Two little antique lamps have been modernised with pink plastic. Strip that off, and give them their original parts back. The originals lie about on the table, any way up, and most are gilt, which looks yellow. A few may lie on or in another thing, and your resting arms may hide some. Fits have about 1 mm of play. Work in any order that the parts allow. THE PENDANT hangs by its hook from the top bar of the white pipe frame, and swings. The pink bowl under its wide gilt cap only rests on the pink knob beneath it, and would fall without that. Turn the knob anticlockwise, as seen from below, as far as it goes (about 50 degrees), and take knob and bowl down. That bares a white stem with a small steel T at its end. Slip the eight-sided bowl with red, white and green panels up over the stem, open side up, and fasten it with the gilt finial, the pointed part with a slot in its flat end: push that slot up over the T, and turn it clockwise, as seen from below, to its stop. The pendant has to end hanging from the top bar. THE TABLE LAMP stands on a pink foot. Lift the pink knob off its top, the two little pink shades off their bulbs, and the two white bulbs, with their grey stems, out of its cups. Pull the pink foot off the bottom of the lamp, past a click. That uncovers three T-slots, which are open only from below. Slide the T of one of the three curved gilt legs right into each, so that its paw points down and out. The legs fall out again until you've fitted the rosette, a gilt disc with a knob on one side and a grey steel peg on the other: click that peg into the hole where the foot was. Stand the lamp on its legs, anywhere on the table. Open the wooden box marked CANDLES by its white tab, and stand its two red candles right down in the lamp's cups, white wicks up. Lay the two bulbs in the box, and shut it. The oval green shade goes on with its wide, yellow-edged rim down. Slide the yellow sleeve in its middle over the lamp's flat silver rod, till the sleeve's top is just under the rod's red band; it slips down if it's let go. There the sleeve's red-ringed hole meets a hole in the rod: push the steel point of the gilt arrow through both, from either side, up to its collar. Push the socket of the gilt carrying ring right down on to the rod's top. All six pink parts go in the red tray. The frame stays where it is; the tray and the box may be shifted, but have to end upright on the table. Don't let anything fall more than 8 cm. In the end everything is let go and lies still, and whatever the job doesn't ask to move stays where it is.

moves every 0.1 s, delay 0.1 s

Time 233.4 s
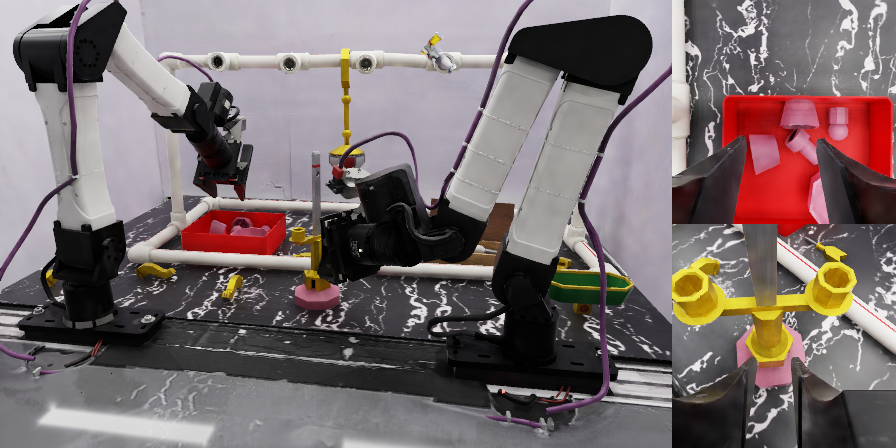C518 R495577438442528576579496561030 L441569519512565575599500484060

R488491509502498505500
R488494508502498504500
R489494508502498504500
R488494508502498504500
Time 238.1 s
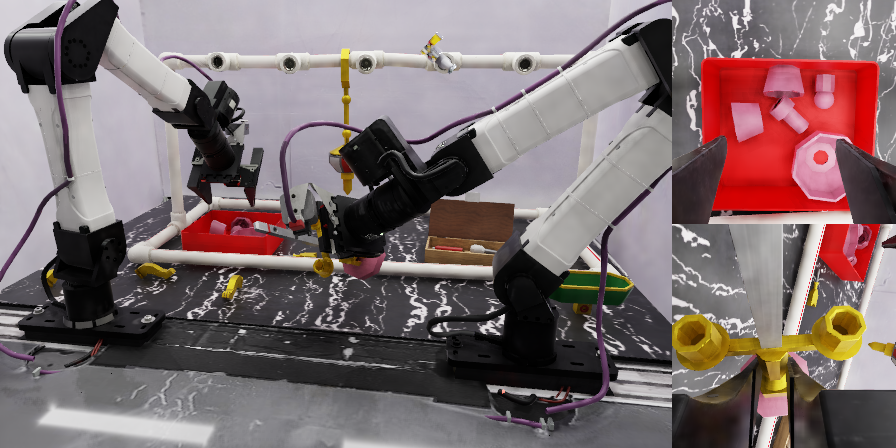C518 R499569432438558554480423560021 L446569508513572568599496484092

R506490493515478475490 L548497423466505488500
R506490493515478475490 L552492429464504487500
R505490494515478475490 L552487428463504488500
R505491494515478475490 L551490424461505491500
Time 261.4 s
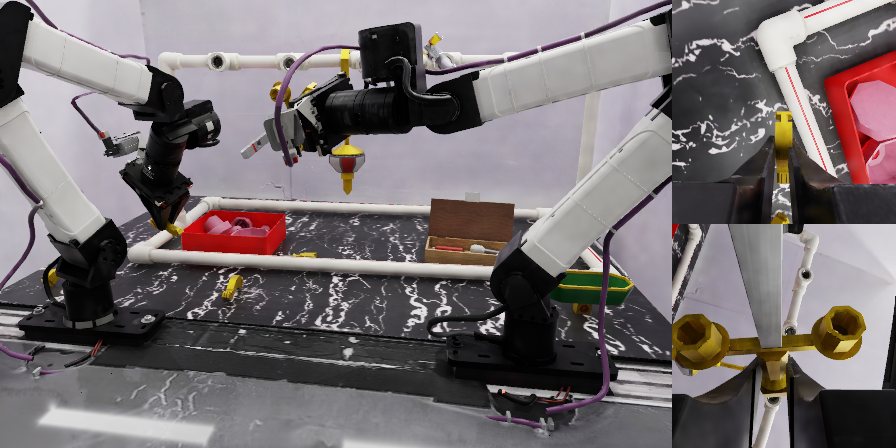C518 R486516445423511563473405483021 L419571470458579544548479585012

L533463527528544518490
L536459526530543519490
L539456525531542519490
L542454521533541520490
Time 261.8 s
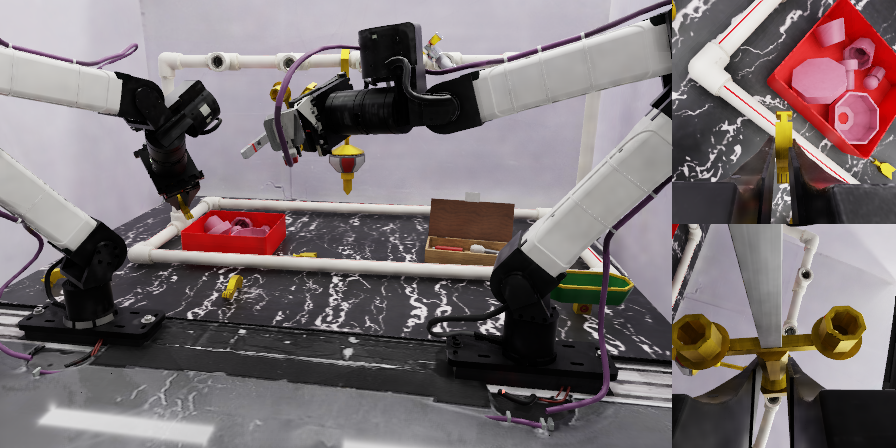C518 R486516445423511563473405483021 L428560475478557579586473544012

L544452519534541520490
L546449514535540520490
L548446511536539520490
L553443506538540519490
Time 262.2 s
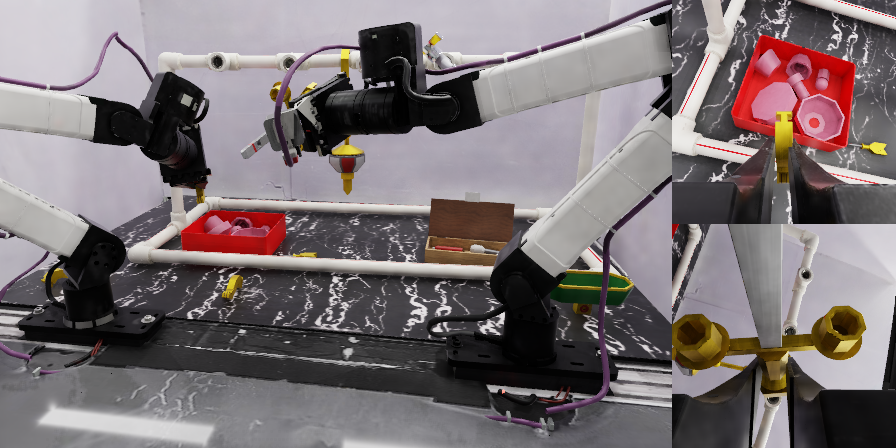C518 R486516445423511563473405483021 L437551479502531595599486503012

L555441501540541518490
L556439497543540517490
L556435492546540516490
L555434488550538515490
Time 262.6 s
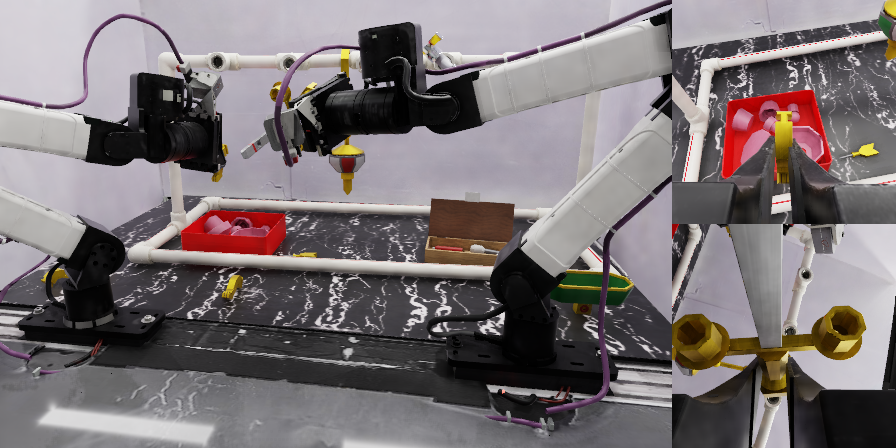C518 R486516445423511563473405483021 L448539481530507595594511469012

L552435485552537514490
L547441483553534514490
L541443481554532512490
L538447477553530512490
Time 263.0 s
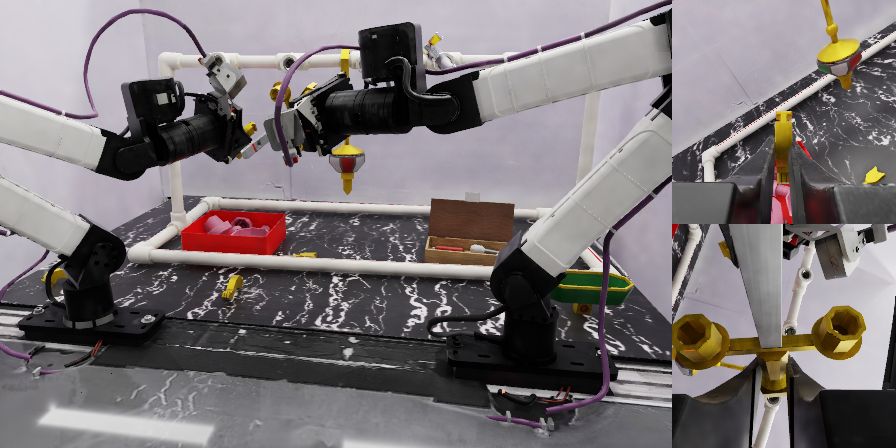C518 R486516445423511563473405483021 L461529481558485580577543452012

L535451474553528512490
L532456472551526511490
L529459472550524511490
L528462472548521509490
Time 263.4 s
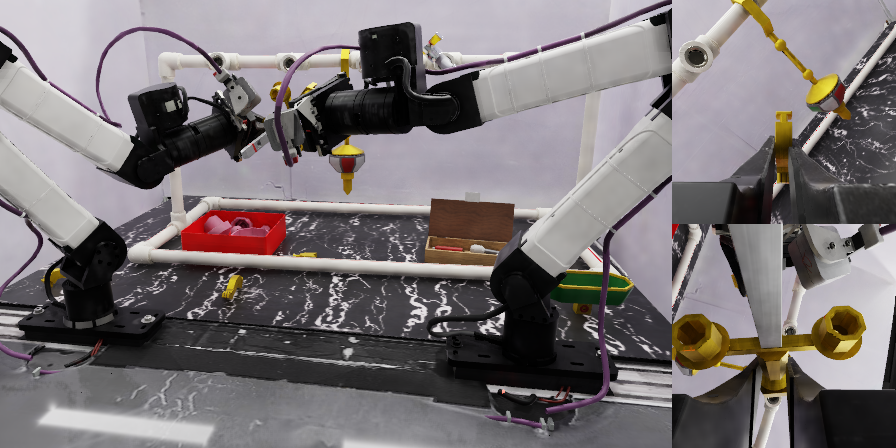C518 R486516445423511563473405483021 L470525481578474557556571457012

L528462473546519508490
L528458473545517506490
L527455475543515503490
L524456476540513501490
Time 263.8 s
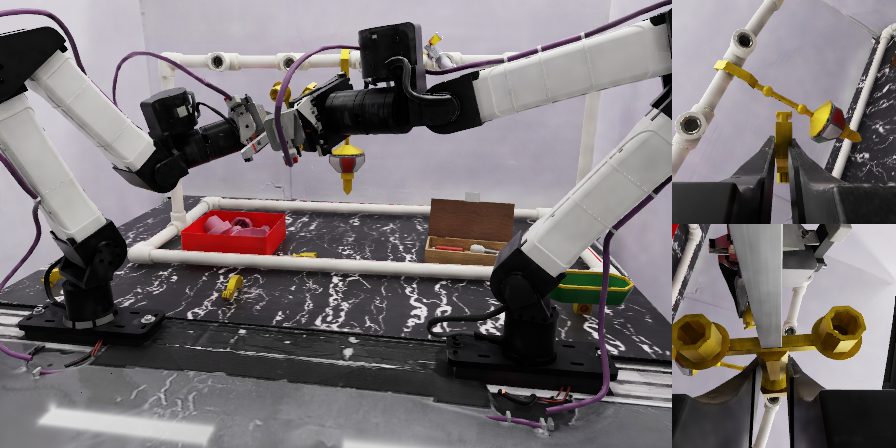C518 R486516445423511563473405483021 L478524479588473538539587470012

L524462477537511501490
L522466476534510500490
L521469475532510499490
L521472477527509498490
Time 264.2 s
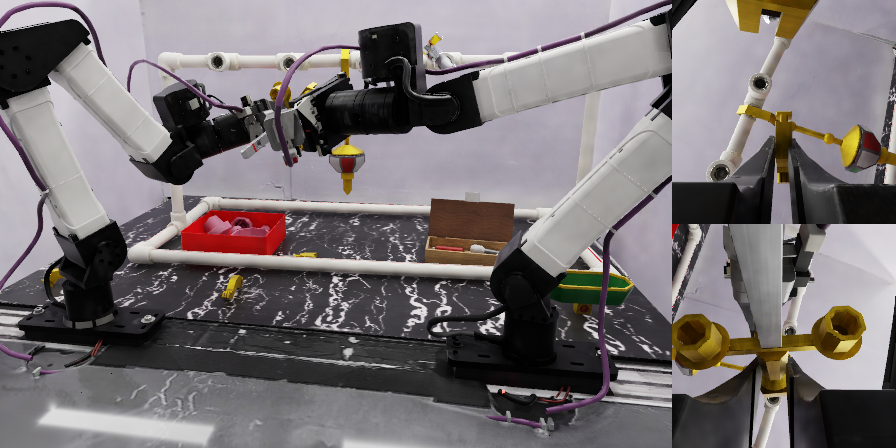C518 R486516445423511563473405483021 L486517477593470522532595494012

L520474480523508498490
L511478476518506497490
L503483471514505496490
L497489465511505496490
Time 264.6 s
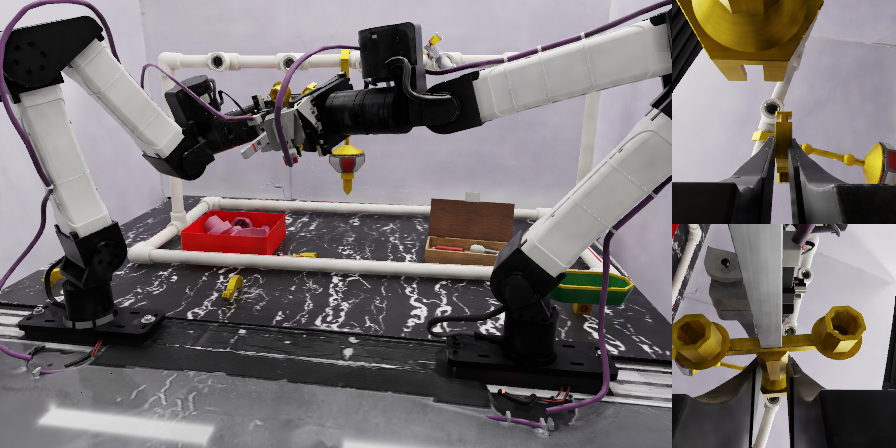C518 R486516445423511563473405483021 L491514476594469515530595506012

L493492462509505496490
L492493469508504496490
L494492478506503496490
L497493486505503497490
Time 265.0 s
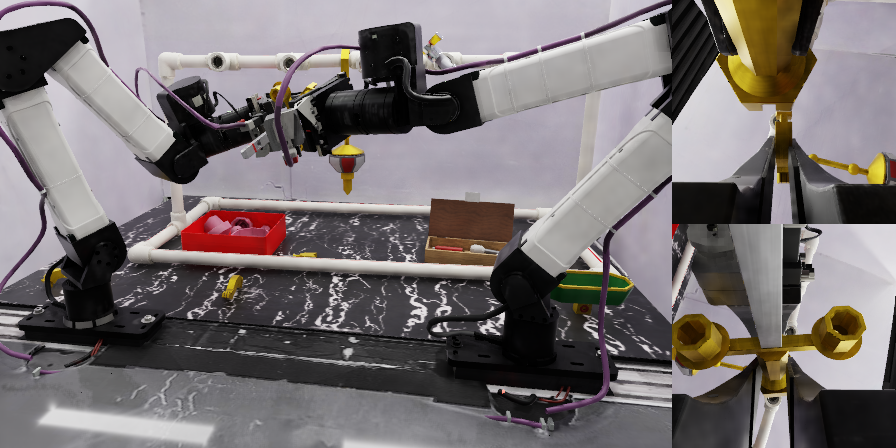C518 R486516445423511563473405483021 L490513469594468511531595509012

L498495487504503497490
L498495487504503497490
L498495487505503497490
L498494488505502497490
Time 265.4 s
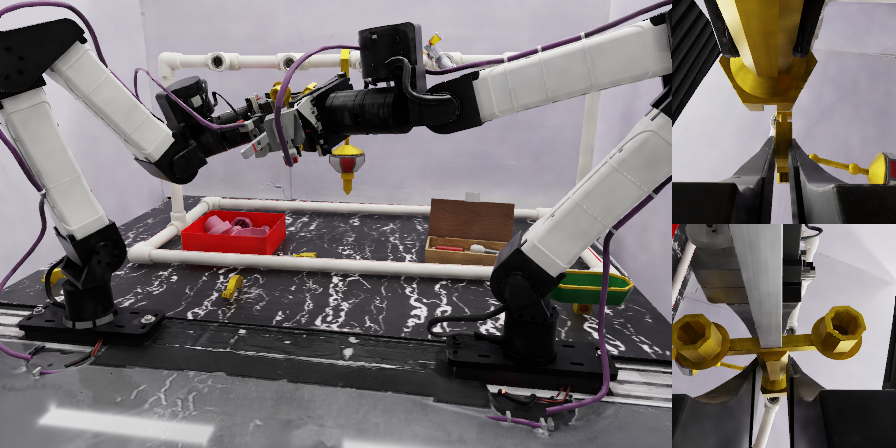C518 R486516445423511563473405483021 L490513468594468511531595510012

L498492490505502497490
L498492492504502497490
L498494495503501498490
L499498497
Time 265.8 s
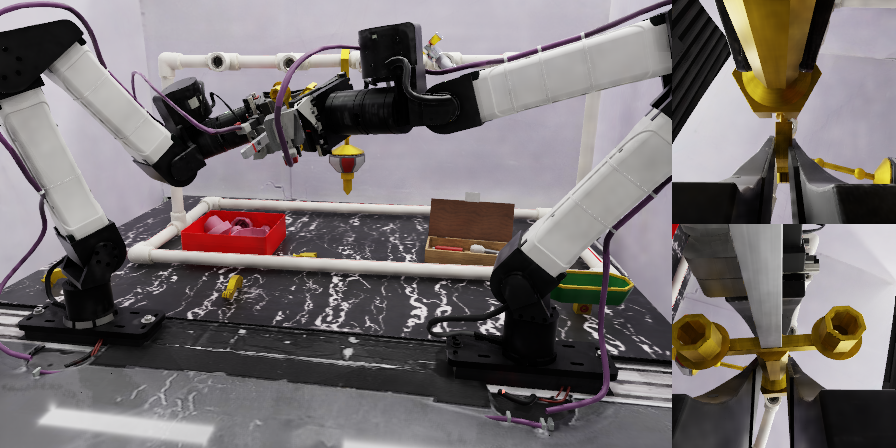C518 R486516445423511563473405483021 L489512466594465508533593513012

hold
L501502499
L501502500
L501502501
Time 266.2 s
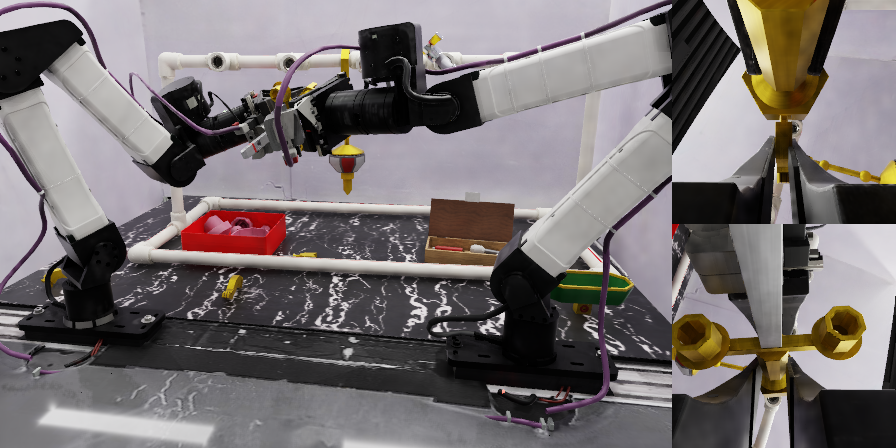C518 R486516445423511563473405483021 L489511465593465507534593514012

L501502501
L501502501
L501502501
L501502501
L501502501
L501502501
L501502501
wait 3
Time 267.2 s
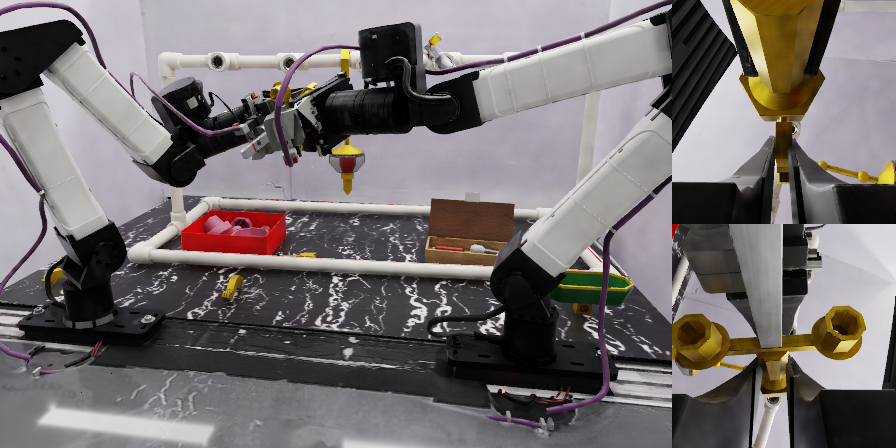C518 R486516445423511563473405483021 L489511465594465507534593513012

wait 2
L499500499
L498500498
L497500497
L496500496
L496500496500500499490
L497501496
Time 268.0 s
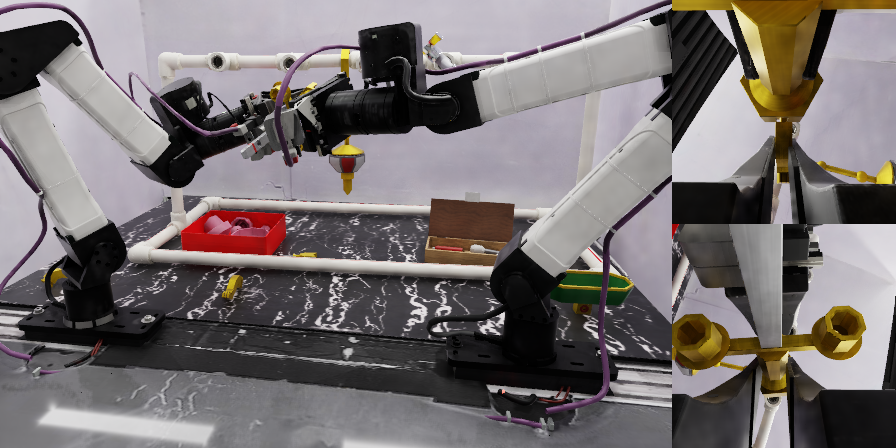C518 R486516445423511563473405483021 L489512464594466506533593513012

L497502496
L497500496500501499490
L497498497
L497496498
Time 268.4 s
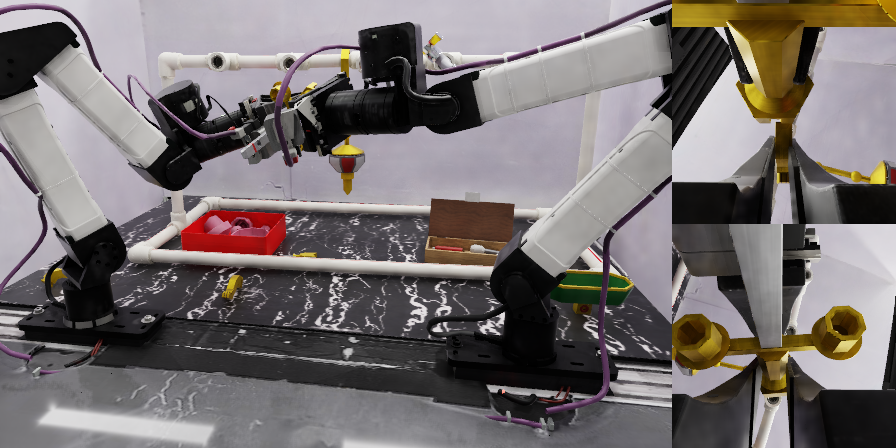C518 R486516445423511563473405483021 L489513463594466506533594512012

L497496499
L497496499
L497496499
L497496499
L497496499
L498497499
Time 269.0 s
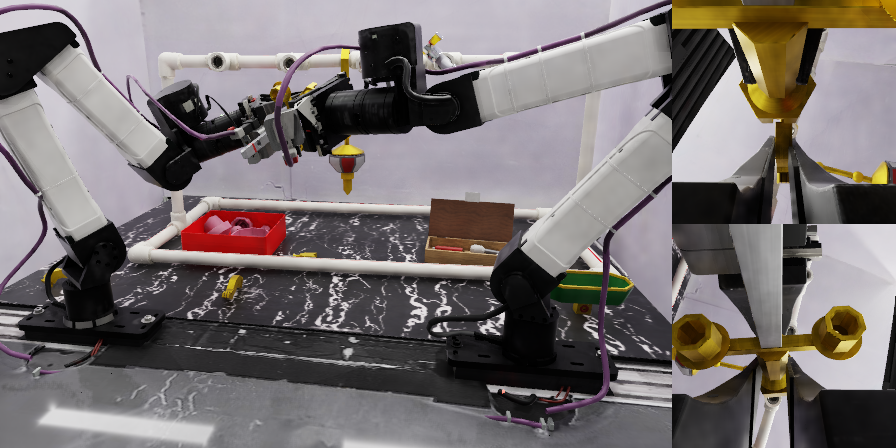C518 R486516445423511563473405483021 L488513463594466506533593513012

hold
hold
hold
L499500498
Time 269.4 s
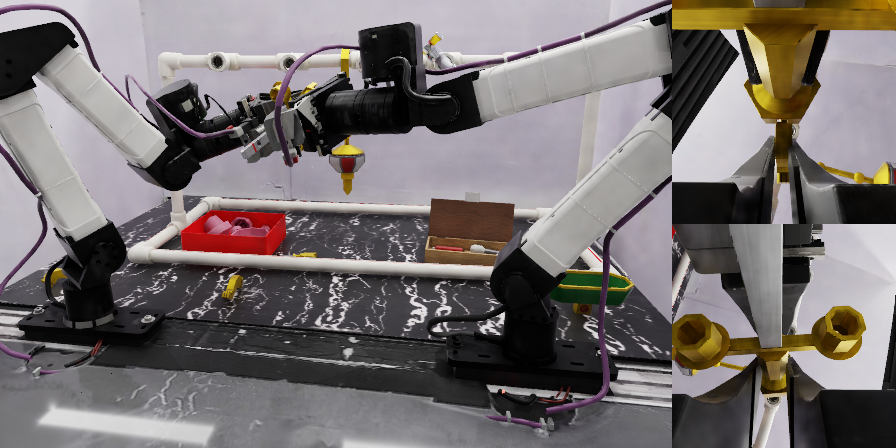C518 R486516445423511563473405483021 L488512462594465506534593512012

L498500497
L498501497
L498501496
R502500501 L498501495
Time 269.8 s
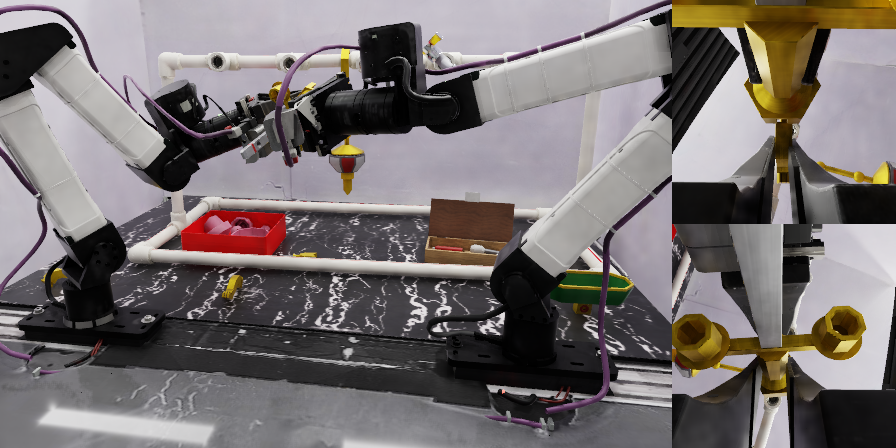C518 R486516445422511562473405483021 L487512462593465506534593512012

R502500502 L497502494
R503500502 L497502492
R503500503 L497503491
R503500502 L499503493
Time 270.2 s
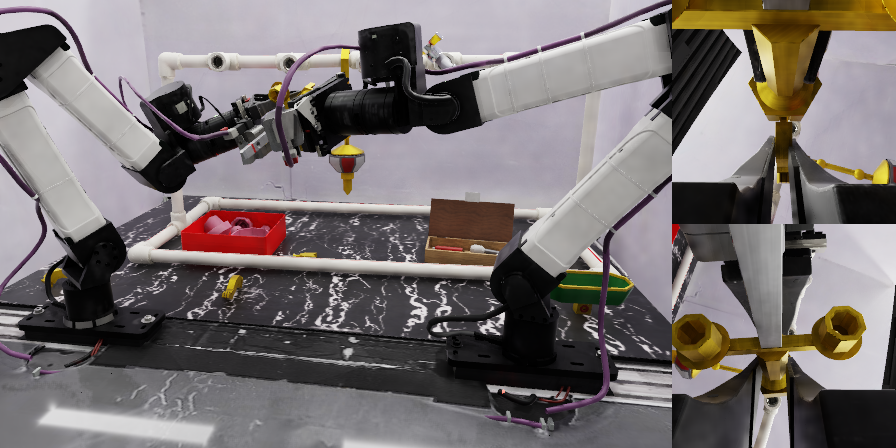C518 R485516445422511562473405483021 L486512461593464506535593513012

R502501502 L499503494
R502501501 L499503495
R502501501 L499503495
R501501501 L500502498
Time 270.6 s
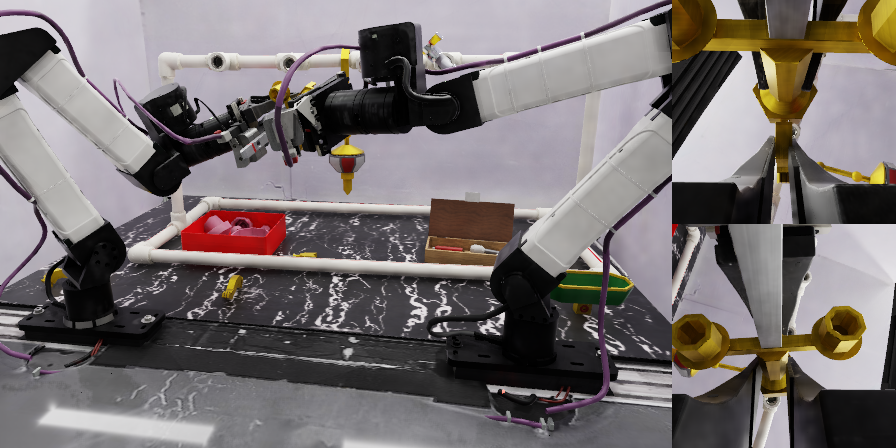C518 R486516445423511562473405483021 L485513458593464504535593512012

R502501501 L501502500
R502501501 L502502500
R502501501 L502502500
R502501501 L502502500
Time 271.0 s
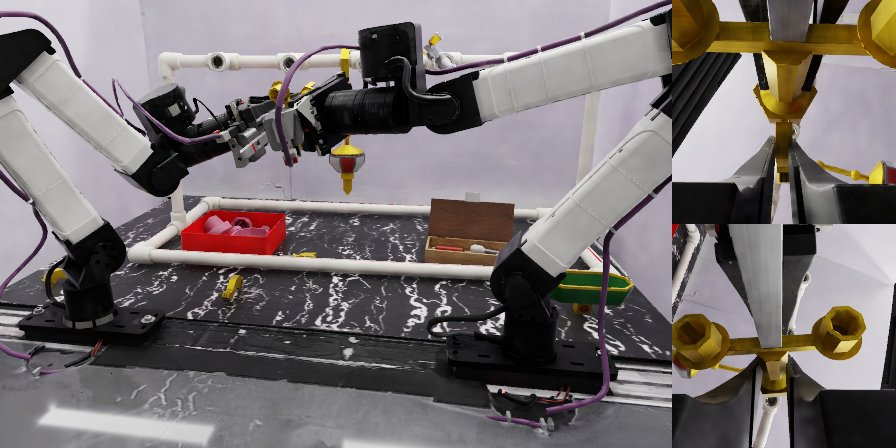C518 R486516445422511562473405483021 L485513458593464505535593512012

R502501501 L501502500
R501501501 L501502500
L501502500
L501502500
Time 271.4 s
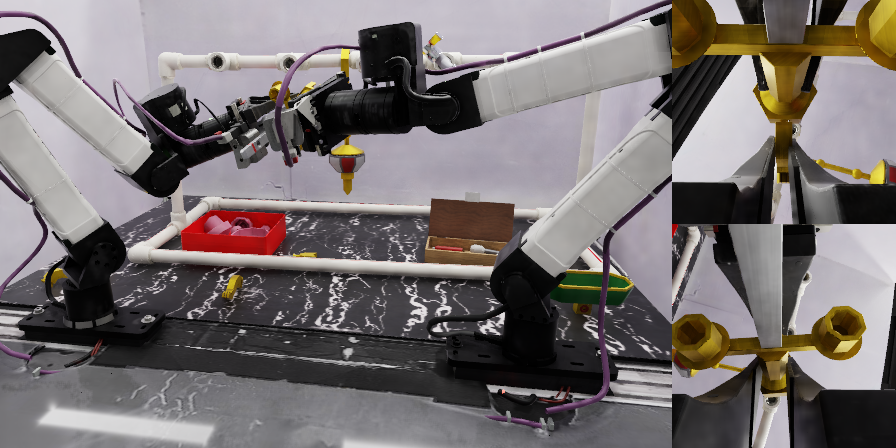C518 R486516445423511562473405483021 L485513458593464506535593513012

hold
hold
L501501499500500501514
L501501498500501501514
L500500495500503500513
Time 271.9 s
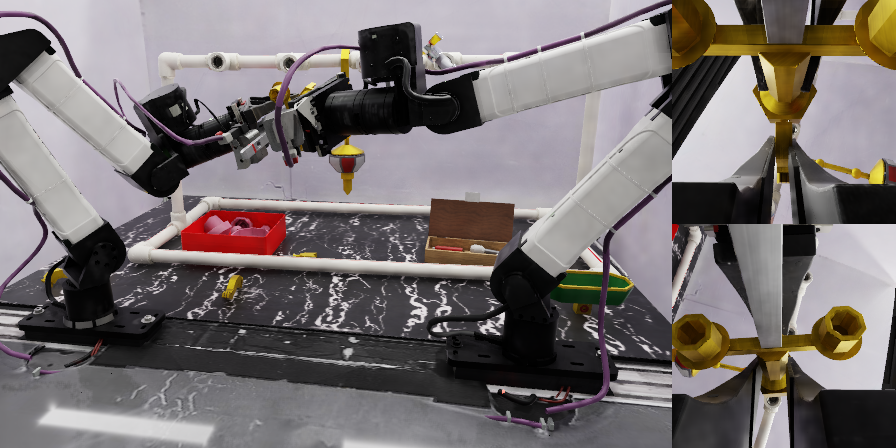C518 R486516446423511563472405483021 L485513458593465506534593513018

R497500497 L498501494500504500500
R494500494500496500490 L491510497497503502500
R494500494500496500490 L483517500495502504500
R495500494500496500490 L479527507490501508513
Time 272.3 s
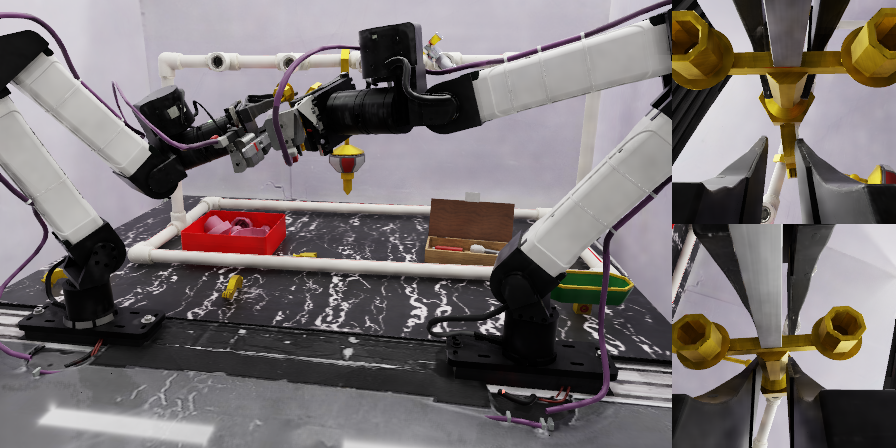C518 R487516447425511566472405484021 L484515455594466502534593513025

R495500495500497500490 L479535514485499512513
R500507499499500497490 L482534516480499514510
R504514502497503494490 L483533515476499516500
R513524503493508489490 L479533515472497516500
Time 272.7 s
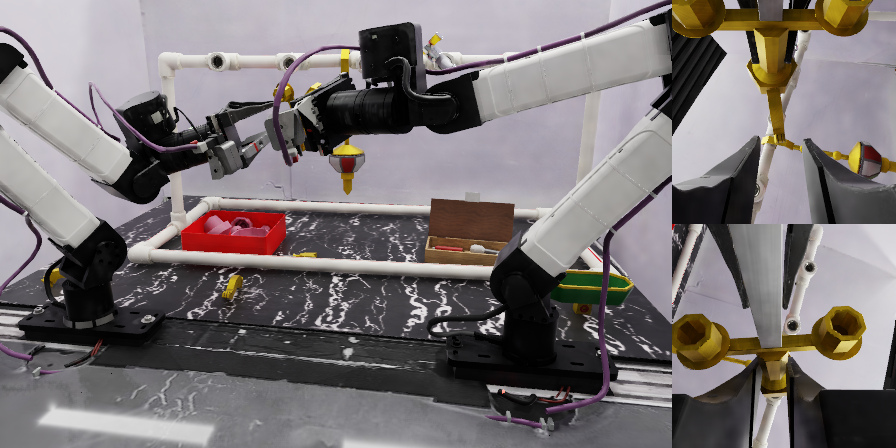C518 R487517447425511566472405484021 L478519457596471506528596509037

R521532504491514485490 L476537515468495518500
R528534503489519482490 L470541516463490518500
R532530501489521480490 L465541517460486517500
R535526501489523480490 L458539518459480516500
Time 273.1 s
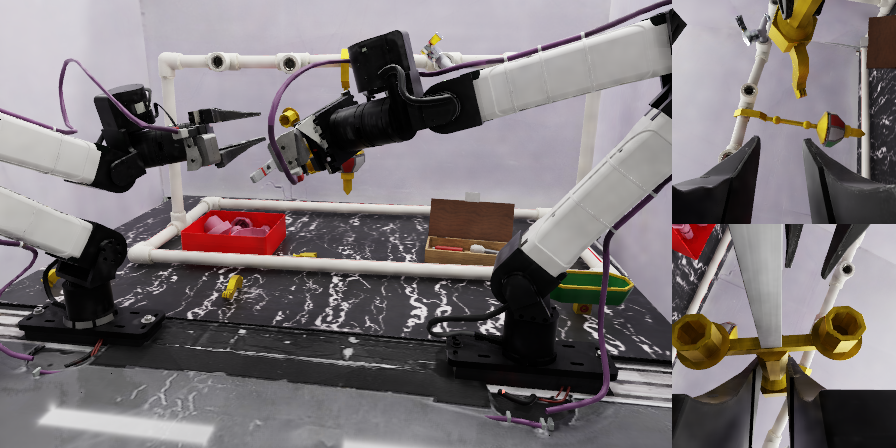C518 R492526446434528570458410496021 L468525460597485518516598491037

R536527501489525478490 L454540519458475515500
R538533501489526476490 L452546520455471517500
R540537500490526474490 L449548519454468517500
R542536499491526473490 L447550515454467518500
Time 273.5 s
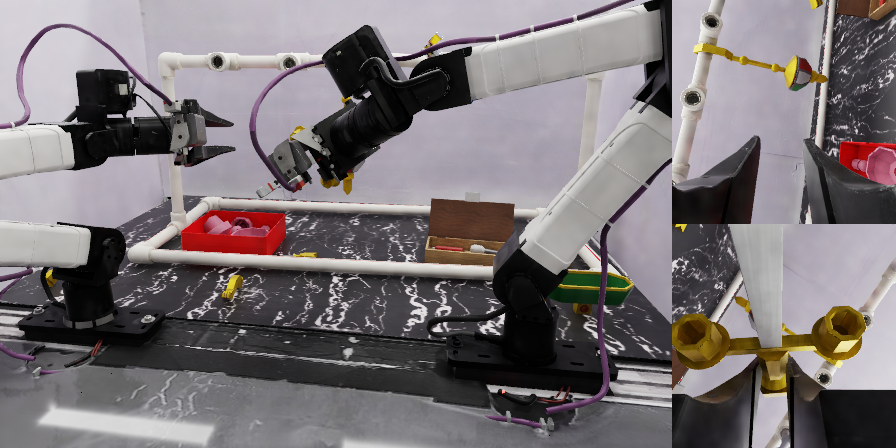C518 R498533446454546576444419515021 L455530465591505541510594466037

R544533499492526473490 L444551511455466518500
R543530498493525472490 L441551504456465517500
R544528498493525471490 L438548499457464516500
R544526497494525470490 L434542494460462515500
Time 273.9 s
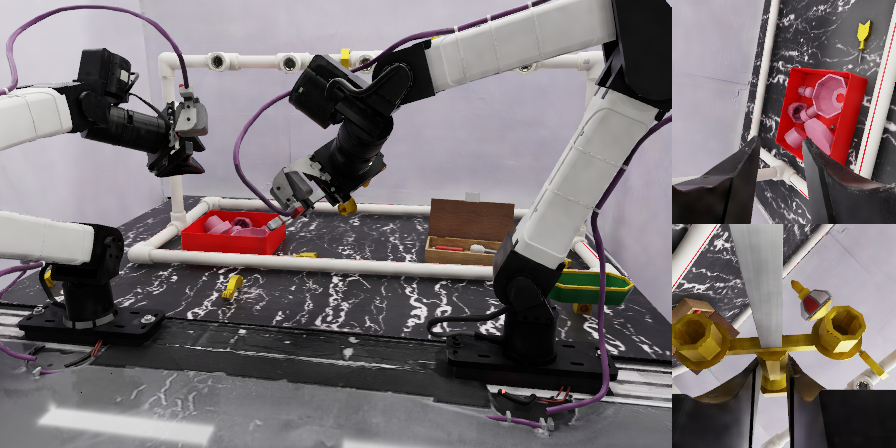C518 R505543445477561576434433534021 L442540470574533558511579440037

R544523497495524469490 L433537492463461514500
R542520499496522470490 L432536491464461514500
R541517500497520470490 L431535490466460515500
R535510502499516473490 L430533489467460515500
